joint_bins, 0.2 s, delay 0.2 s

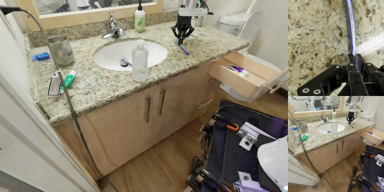R joints -35 48 -15 -76 15 113 3, 490 -491 16, -9 16 -98, 85 53 0, 10. Camera 303 325 366, 32 -63 -71, -88 -48 3

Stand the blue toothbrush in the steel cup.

142 104 130 102 127 150 121 0
